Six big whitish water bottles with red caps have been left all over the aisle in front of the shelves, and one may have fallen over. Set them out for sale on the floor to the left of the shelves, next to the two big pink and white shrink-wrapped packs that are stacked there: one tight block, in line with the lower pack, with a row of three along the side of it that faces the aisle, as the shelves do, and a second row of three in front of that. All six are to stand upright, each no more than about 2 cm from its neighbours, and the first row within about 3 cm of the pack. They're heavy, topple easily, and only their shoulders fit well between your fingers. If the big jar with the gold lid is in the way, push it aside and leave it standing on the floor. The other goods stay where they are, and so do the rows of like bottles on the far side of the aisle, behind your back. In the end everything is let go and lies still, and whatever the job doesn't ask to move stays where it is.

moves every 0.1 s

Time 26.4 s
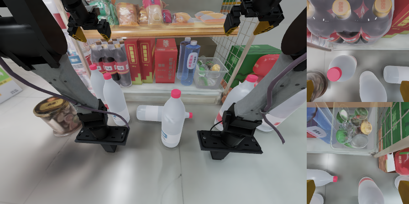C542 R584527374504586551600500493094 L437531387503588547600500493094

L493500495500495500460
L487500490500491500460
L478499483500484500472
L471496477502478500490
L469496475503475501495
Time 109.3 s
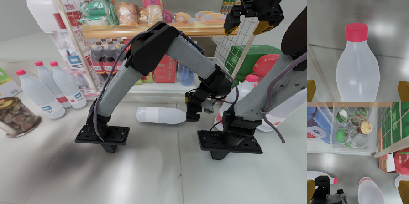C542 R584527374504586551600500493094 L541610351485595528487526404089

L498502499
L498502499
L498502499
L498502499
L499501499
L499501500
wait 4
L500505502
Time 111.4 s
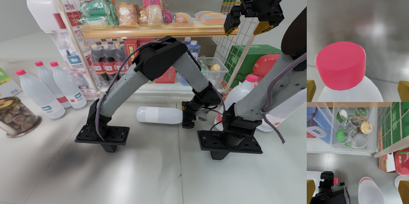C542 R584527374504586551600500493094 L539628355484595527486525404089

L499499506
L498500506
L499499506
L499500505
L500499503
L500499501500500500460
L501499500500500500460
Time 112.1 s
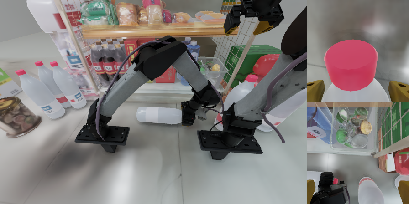C542 R584527374504586551600500493094 L539628356484595528486526404068

L501500500499500500460
L501500499499500500460
L501500499499500500460
L501500499499500499460
L501495499500500498490
L499490499501499498490
L495477499503498495490
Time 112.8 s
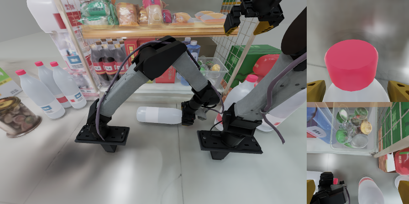C542 R584527374504586551600500493094 L539628356485595528486526404067

L492464499505497493490
L487450498507494490490
L486436500510492488490
L489424505512490483490
L492419509514488481490
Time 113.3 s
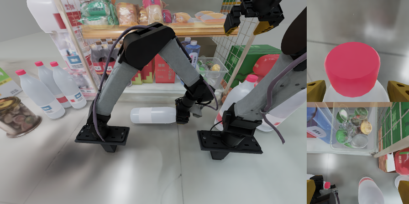C542 R584527374504586551600500493094 L530619354489595528492528404066

L488422511515487481490
L484426511514486481490
L479430511513485482490
L476433511512484482490
L473438512511484482490
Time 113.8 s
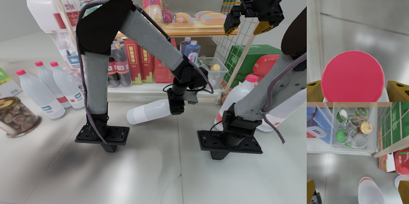C542 R584527374504586551600500493094 L521600354499594534509534407065

L471442512510484482490
L470447511508486482490
L470452511507488482490
L470457510506490482490
L470462509505492483490
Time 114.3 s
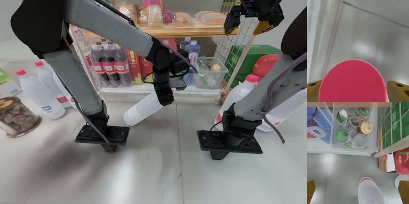C542 R584527374504586551600500493094 L508587356511592537528533410065

L471467508504495483490
L471470507503497483490
L471474506503499483490
L471477505502500483490
L472481504502501484490
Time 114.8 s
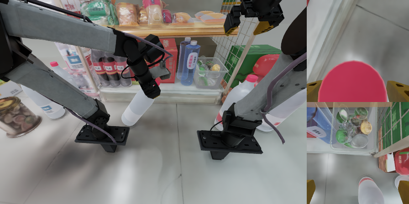C542 R584527374504586551600500493094 L495578359527589537540525412064

L473484503502502485490
L475488501502503487490
L476491500502503488490
L479493499502504490490
L480495497501504491490
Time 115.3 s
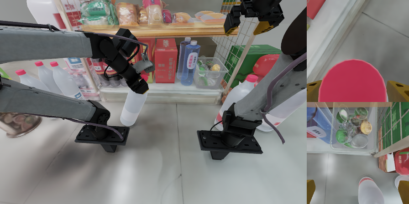C542 R584527374504586551600500493094 L485574361542583538547516413064

L481497497501505492490
L482498496501505493490
L483500495502505494490
L484501495502505494490
L484502495502505495490
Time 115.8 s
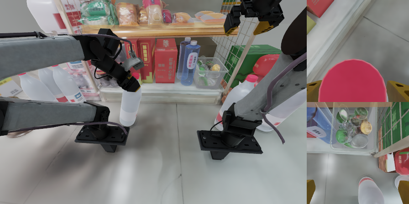C542 R584527374504586551600500493094 L477572362551577537549509413064

L485503495501505495490
L485503495502506496490
L485503495502506496490
L486503495503506496490
L486503495503505496490
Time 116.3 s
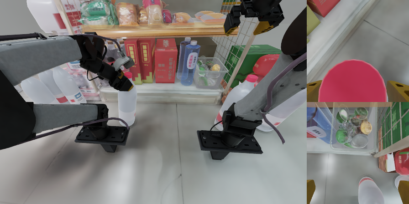C542 R584527374504586551600500493094 L470571362559572537550504413064

L486504496502505497490
L487505496502505497490
L487505497502505498490
L487506497502505498490
L491506497502505500490
